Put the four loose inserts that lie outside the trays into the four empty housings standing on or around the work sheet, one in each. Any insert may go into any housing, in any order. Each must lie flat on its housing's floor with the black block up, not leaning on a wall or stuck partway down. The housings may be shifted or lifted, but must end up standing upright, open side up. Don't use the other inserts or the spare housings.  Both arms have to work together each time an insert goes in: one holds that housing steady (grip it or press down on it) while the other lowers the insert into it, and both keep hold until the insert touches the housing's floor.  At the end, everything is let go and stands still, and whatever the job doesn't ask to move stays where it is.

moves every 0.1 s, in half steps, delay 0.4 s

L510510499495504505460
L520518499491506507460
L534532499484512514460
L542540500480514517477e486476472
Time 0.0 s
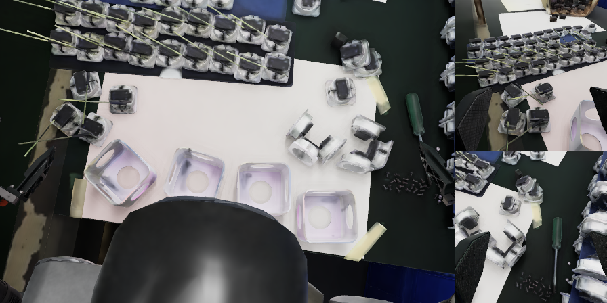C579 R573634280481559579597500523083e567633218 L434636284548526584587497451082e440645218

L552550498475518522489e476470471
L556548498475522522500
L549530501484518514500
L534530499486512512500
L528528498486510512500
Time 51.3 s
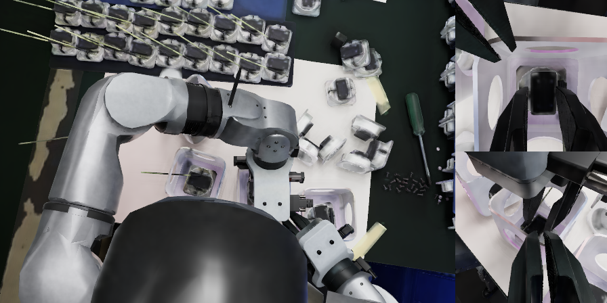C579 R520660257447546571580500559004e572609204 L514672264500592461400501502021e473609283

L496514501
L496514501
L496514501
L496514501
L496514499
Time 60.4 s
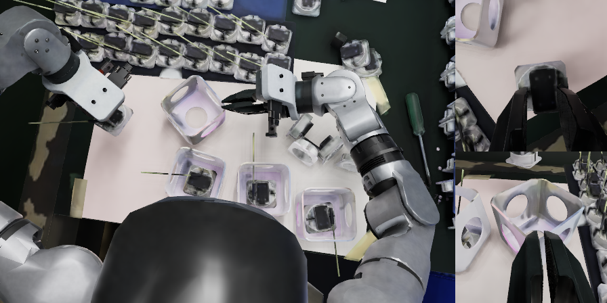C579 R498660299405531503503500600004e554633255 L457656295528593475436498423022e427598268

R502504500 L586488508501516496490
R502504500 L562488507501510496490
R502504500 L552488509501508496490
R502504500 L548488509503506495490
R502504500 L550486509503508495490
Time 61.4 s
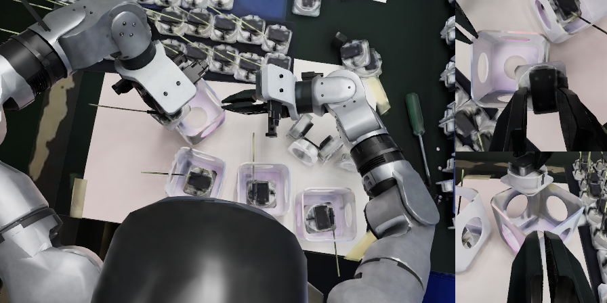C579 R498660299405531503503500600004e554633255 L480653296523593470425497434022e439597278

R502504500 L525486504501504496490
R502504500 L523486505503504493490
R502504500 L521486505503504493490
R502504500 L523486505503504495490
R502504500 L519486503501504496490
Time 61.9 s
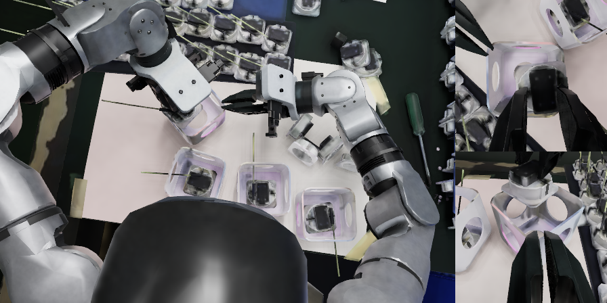C579 R498660299405531503503500600004e554633255 L484654297522593470423497436022e442598280

R502504500 L515486504
R502504500 L511486504
R502504500 L512488502503502495490
R502504500 L512488500503502495490
R502504500 L512488500
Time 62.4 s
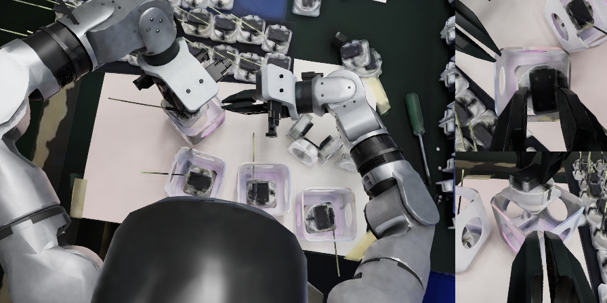C579 R498660299405531503503500600004e554633255 L486653297522593470423497437022e444598281

R502504500 L508490501
R502504500 L504492501
R502504500 L502496502
R502504500
R502504500
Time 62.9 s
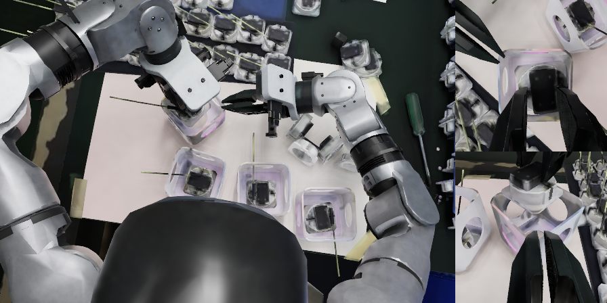C579 R498660299405531503503500600004e554633255 L487653297522593470422498437022e444598281

R502504500
R502504500 L502512500
R502504500 L504526501
R502504500 L504554501
R502504500 L498570502500502502490
R502504500 L494556503
R502504500 L494548503
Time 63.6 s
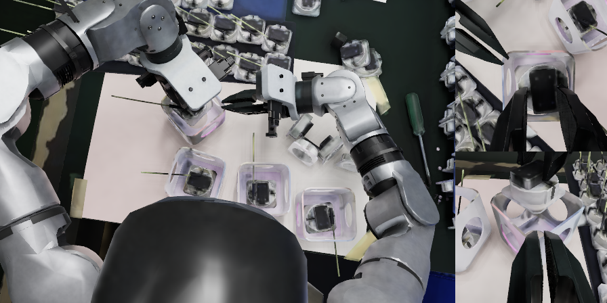C579 R498660299405531503503500600004e554633255 L488652297524593470422500437022e444598281

R502504500 L494546503
R502504500 L494548499
R502504500 L492540501
R502504500 L492528501
R502504500 L492524499
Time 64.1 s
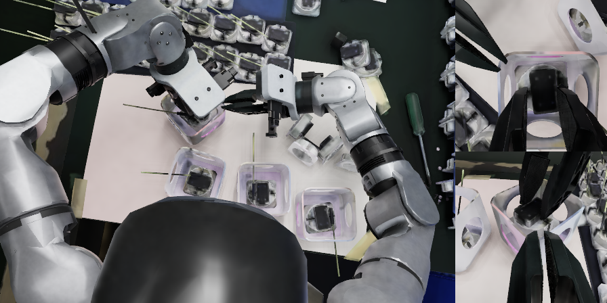C579 R498660299405531503503500600004e554633255 L489662297525592470422501437022e446603282

R502504500 L494522499
R502504500 L493524497
R502504500 L494522499
R502504500 L492520499
R502504500 L492520497
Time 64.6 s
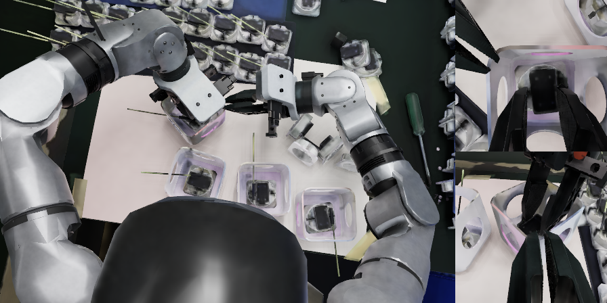C579 R498660299405531503503500600004e554633255 L489669297525592470422501437022e448607283

R502504500 L492520497
R502504500 L493518497
R502504500 L493512497
R502504500 L492510497
R502504500 L492508497
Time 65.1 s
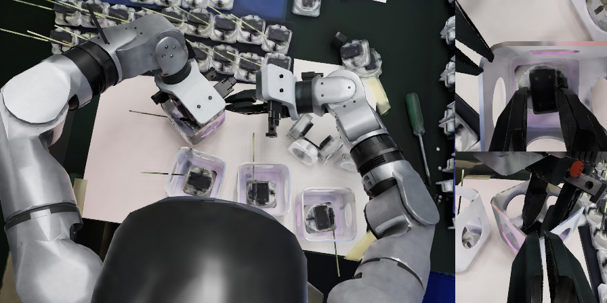C579 R498660299405531503503500600004e554633255 L489672298526592470422501437022e449609283

R502504500 L492508497
R502504500 L492508497
R502504500 L492508497
R502504500 L493508497
R502504500 L493508497
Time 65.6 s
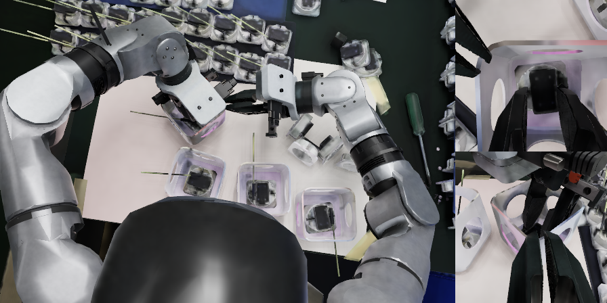C579 R498660299405531503503500600004e554633255 L490673298526592470422501437022e449610283

R502504500 L493506497499500504514
R502504500 L493506497499500504508
R502504500 L496504499498500502505
R502504500
R502504500
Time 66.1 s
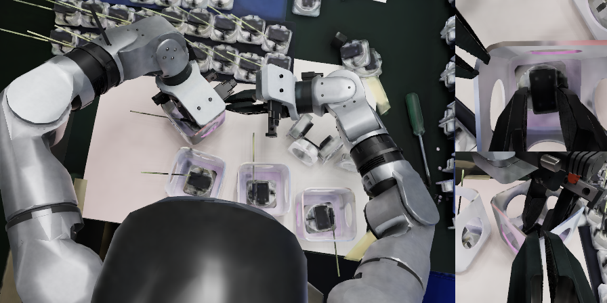C579 R498660299405531503503500600004e554633255 L489673298525592470422501438022e449610283

R502504500
R502504500
R502504500 L502480500
R502504500 L502460500
R506492499 L502434500
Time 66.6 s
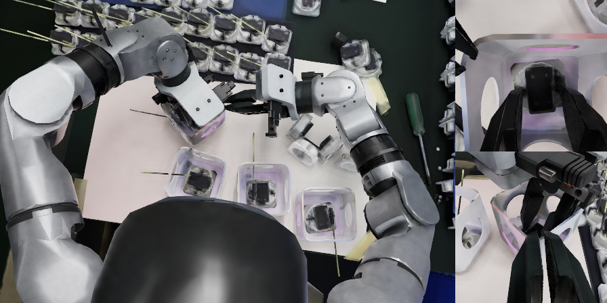C579 R498660299405531503503500600004e554633255 L488674297523592470422500438030e449610283

R508482499 L506422497
R508478499 L505432495
R512474502 L507442495
R515470506503500506500 L507448495
R520470509505500505500 L506450499
R516472510505500505500 L504458497
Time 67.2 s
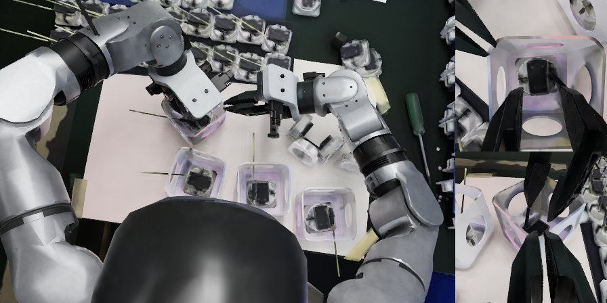C579 R499660298406533502502502600004e555632255 L487663298522593471422499438029e447604282

R514474512505502505500 L506466497
R514474512507504505500 L506472499
R516476514507504505500 L506476499
R514476512507502505500 L504478501
R510478511507500505500 L504478501
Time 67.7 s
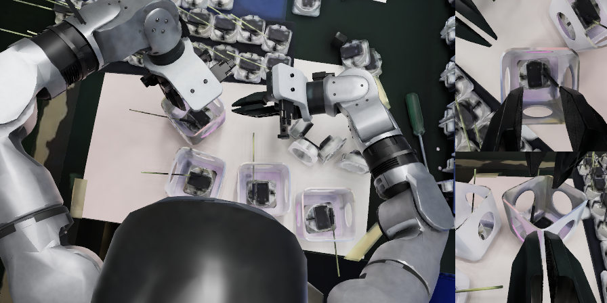C579 R502658297406533500501504600004e557631254 L488654298522593470421499438029e445599282

R512478512507502505500 L506480499
R514478512507504503500 L504480499
R514476512507504505500 L504482499
R510478511507502505500 L506484501
R503480510507502505500 L506488501e504484499
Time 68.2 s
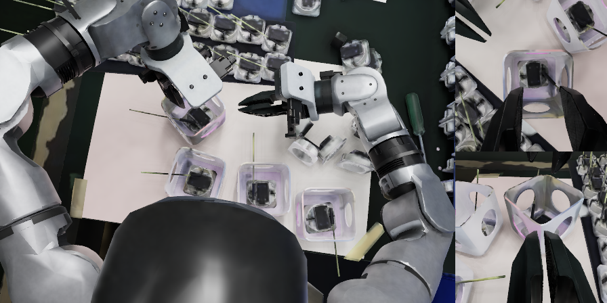C579 R505657297405533500501505600004e558630253 L488651297522593470421498438029e445597281

R504482512507502503500 L506490501e504484499
R502482512507502503500 L504496499
R502482512507502505500
R502482512507502503500 L504496499
R499484510505502503500 L504496499
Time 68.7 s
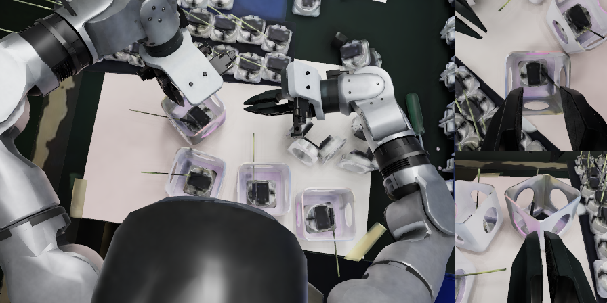C579 R507656297405533500501504600004e559630253 L488648297522593470421499438029e445595281

R499490506
R498494502
hold
hold
hold
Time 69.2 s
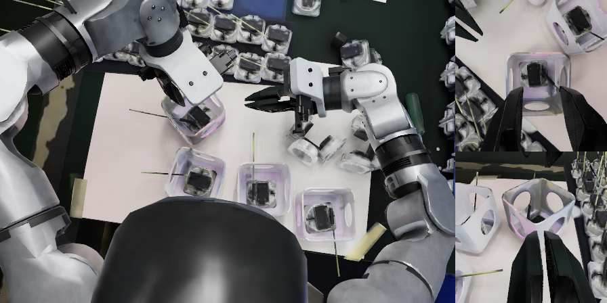C579 R507655298405532501502502600004e559629253 L488648297523593470421499438029e445594281

hold
hold
hold
hold
hold
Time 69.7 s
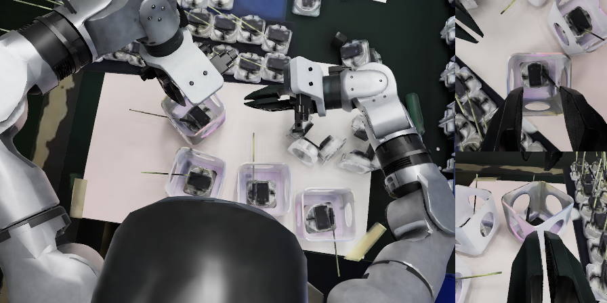C579 R507654298405531501502502600004e559629253 L488648297523593470421499438029e445594281

hold
hold
hold
hold
hold
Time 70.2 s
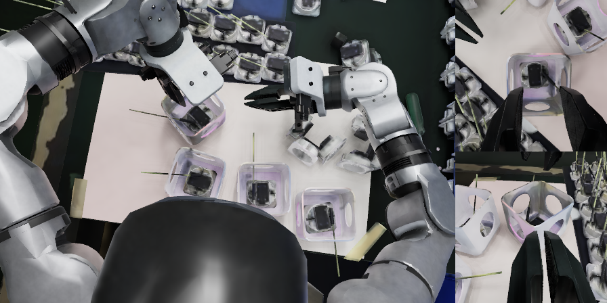C579 R507654298405531501502502600004e559629253 L488648297523593470421499438029e445594281

hold
hold
hold
hold
hold
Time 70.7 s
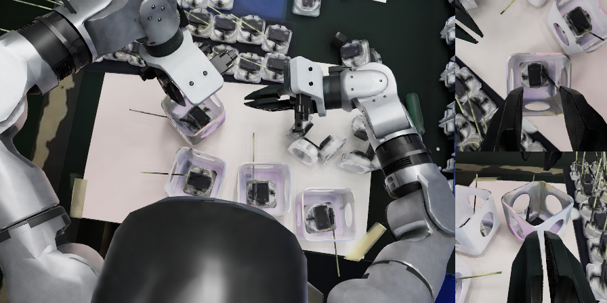C579 R507654298405531501502502600004e559629253 L488648297523593470421499438029e445594281

done
